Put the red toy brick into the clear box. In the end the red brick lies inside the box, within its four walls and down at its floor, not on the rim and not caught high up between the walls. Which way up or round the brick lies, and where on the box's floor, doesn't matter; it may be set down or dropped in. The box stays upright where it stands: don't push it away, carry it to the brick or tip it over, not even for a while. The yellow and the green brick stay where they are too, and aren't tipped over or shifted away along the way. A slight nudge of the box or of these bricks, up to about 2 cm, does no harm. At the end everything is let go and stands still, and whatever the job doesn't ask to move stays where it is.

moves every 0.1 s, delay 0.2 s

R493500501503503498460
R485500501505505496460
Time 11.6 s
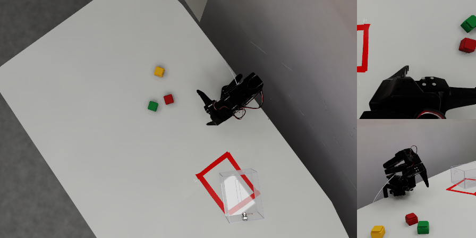C586 R522744266461586468558495419114

R477500505509508492460
R470499507510511489468
R467499512510512488480
R466499516509511487491
R477500511505508491500
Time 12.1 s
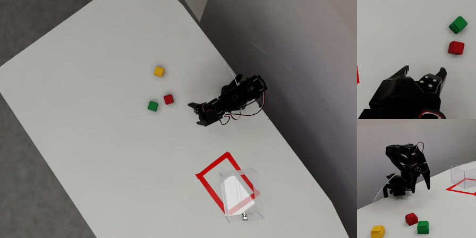C586 R512743268467593483547500412058

R482502513504507491500
R480502517504507489500
R481502516503507490500
R486506513502505492500
R491509511501504493500
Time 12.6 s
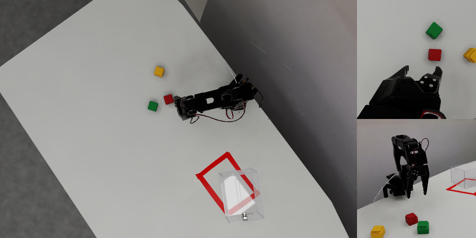C586 R499742274478597495535503406053

R494509509501503494500
R496508507501503495500
R497507505500502495500
R497507505500502495500
R497507505500502496500
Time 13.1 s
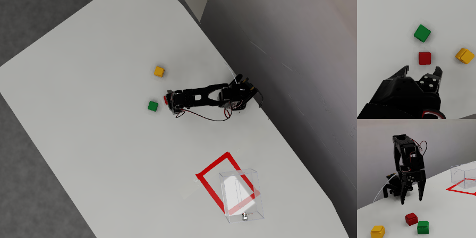C586 R493744280486599499529503404053

R498507504500502496500
R498507504500502496500
R499506503500501496500
R501504501500500497500
R502504500
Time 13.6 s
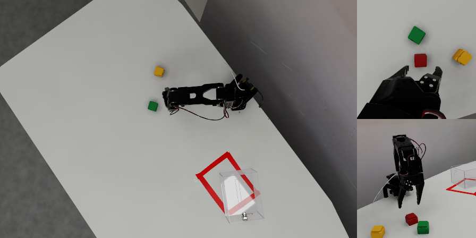C586 R491746282489599499526502403053

R502504500
R501503500
R501503499
R501503500
R501502500
hold
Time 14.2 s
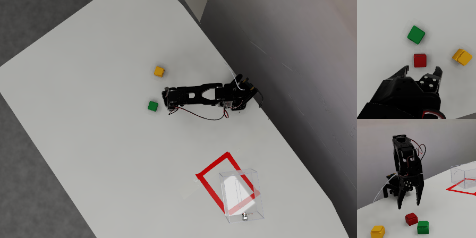C586 R491746283490600500526502404053

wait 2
R500509500
R500517500
R500514500
R500511500
R499511500
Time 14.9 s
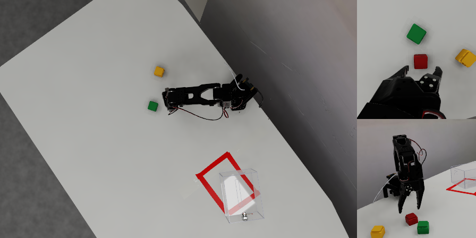C586 R491750283492600500526502404053

R500511500
R500509500
R500508499
R500505500
R499503503500501500486
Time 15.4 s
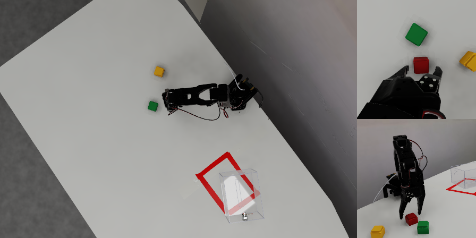C586 R491755283492600500526502404053

R498503505500503500486
R498502505500503501491
R497501503500502502460
R497500501500501502461
R498500500500500501471
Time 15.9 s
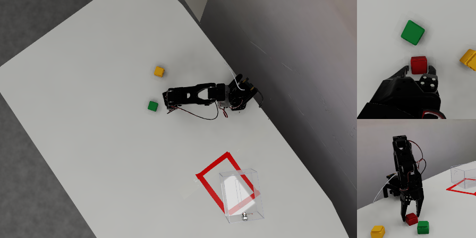C586 R491757284494600500524501403035

R498500500500500501470
R498500500500500501470
hold
hold
hold
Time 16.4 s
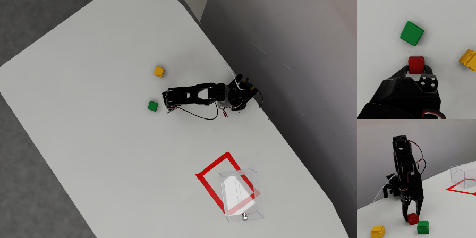C586 R491757284494600500523501403031

hold
R499488495500499501490
R498477490
R496468474499496504490
R491461459498493510490
R494468459497493509490
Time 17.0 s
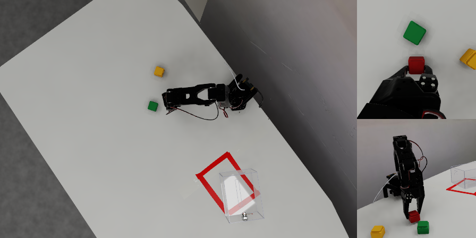C586 R491753282496600500525501403031

R498475465497495507490
R500477467496495506490
R500484479497497505490
R504486479497497504490
R507484470496496504490
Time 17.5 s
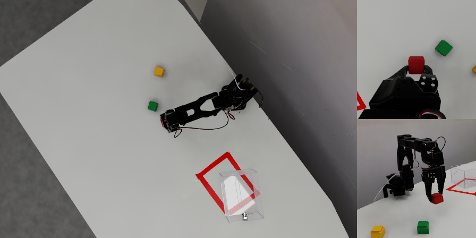C586 R489742263486599495534500406031

R508482465495494505490
R505487479497496503490
R509490480497496502490
R514489472496496502490
R516488467495494502490
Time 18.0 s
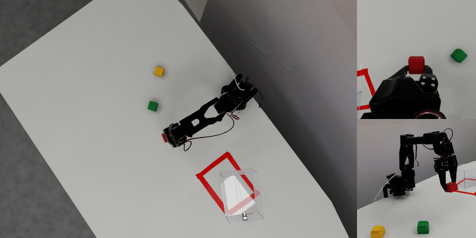C586 R492736250481597487540496409031

R510493480497496501490
R514496482498497499490
R519493476497496499490
R522492471496494500490
R514495482497497500490
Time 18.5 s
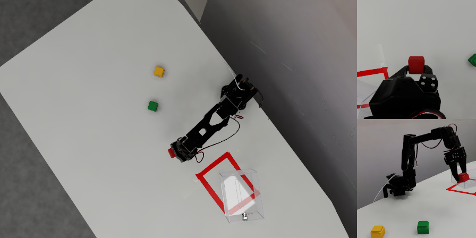C586 R498731237479595478547490412031

R517496484498497499490
R523495479497496498490
R527494475496494499490
R517496485497496499490
R519498487498497499490
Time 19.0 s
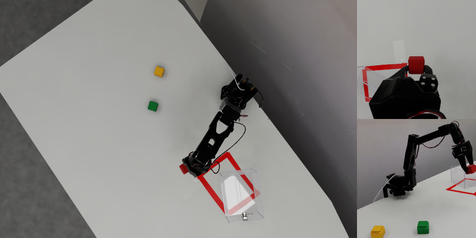C586 R508728225481593469553483417031

R527497483497496498490
R532496479496494498490
R519497488497497499490
R521498491498496498490
R530498487497496497490
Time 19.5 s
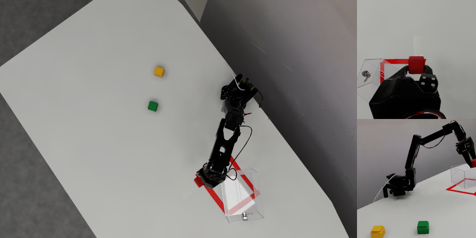C586 R520727216486591461559476423031

R535498484496494497490
R521499491498496498490
R522499493498497498490
R531500491497496496490
R535500491497494496490
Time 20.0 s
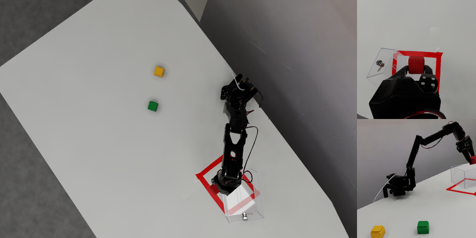C586 R532726210493590457563470428031

R522500494497497498490
R519501496498497498490
R520502498499497498490
R519502498499497498490
R514502499499498498490
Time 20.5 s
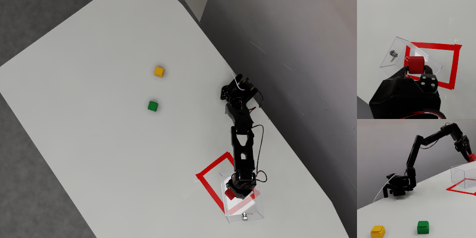C586 R545727207500588452565464434031

R512501499
R510501500500499499490
R509501500500499499490
R509501500499499499490
R510501500
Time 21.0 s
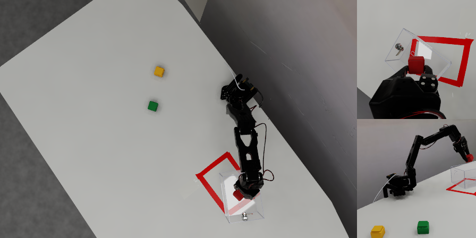C586 R551728206504587451566461436031

R509500500500499499490
R506499500
R503500501
R502500501
R502499501
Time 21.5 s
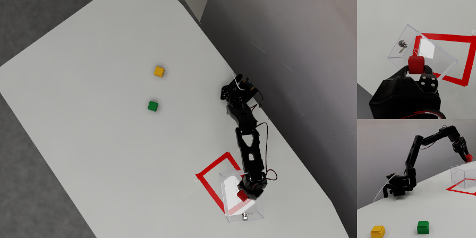C586 R554728205506587450567460437031

R502499501
R502499501
R501498500
R501498500
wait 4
R501514496
R502528491502500500490
R502532492504499501490
R501521495
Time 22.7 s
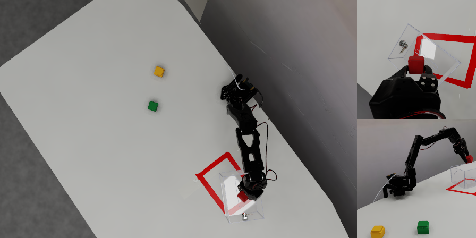C586 R555730204506586449567458438031

R501516495
R501519495502500500490
R501519497
R501512496
R501510496
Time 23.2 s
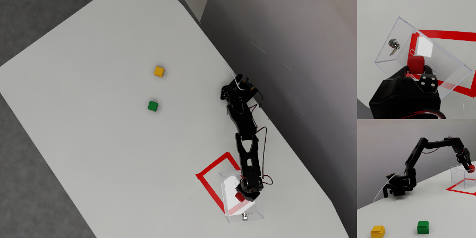C586 R555743201506589454567462436031

R501510497
R501509497501499500490
R500508498
R500508498
R500508499
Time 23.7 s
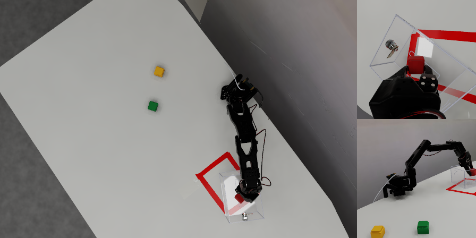C586 R556747199506588453567462436031

R501505499
R500502499
hold
R500502500
R500502500
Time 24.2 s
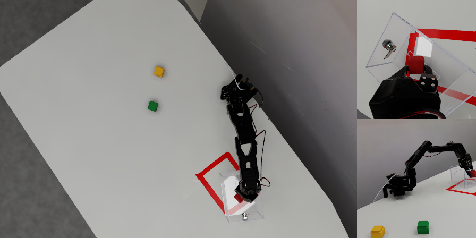C586 R556749199506589455567463436031

hold
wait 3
R500501500501500500515
R500500500500500500515
R500500501500500500512
hold
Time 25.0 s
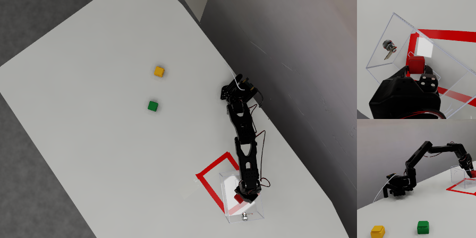C586 R556749198506589454567462436037

R500497499
R500497499
R500498499
R500488503
R500478506
R499460509496500499500
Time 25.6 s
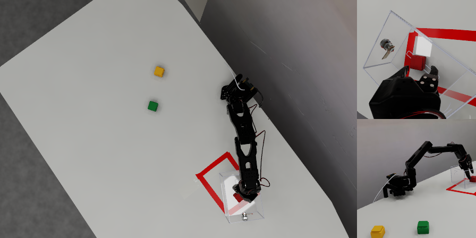C586 R556750199506589456567464435044

R498452513495500499500
R498450516495500499500
R498452518496500500500
R499471510497500500500
R500488501497500500500
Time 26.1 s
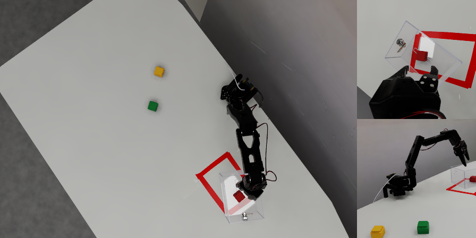C586 R555733204506587451567460437044

R500496501
R500498501
R500497501
R500497501
R500497501
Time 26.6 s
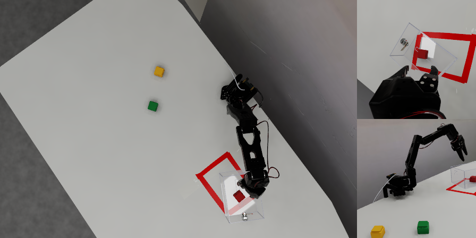C586 R555726207507586450567459438044

R500498501
hold
hold
hold
hold
hold
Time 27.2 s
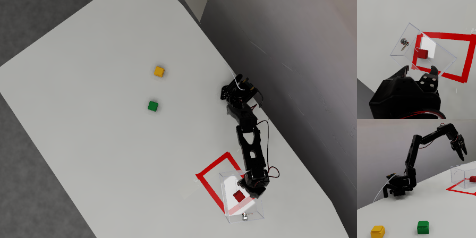C586 R555726207507586450567459438044

hold
hold
hold
hold
hold
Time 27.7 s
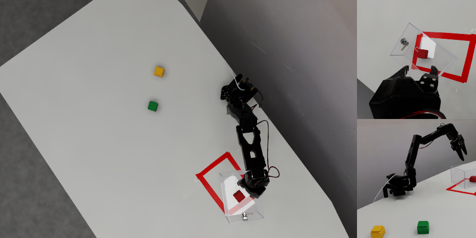C586 R555726207507586450567459438044

hold
hold
hold
hold
hold
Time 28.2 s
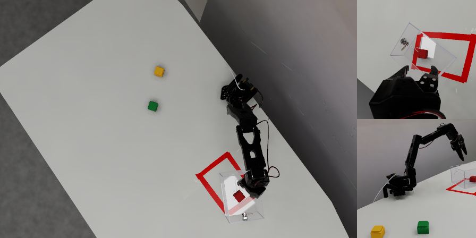C586 R555726207507586450567459438044

done
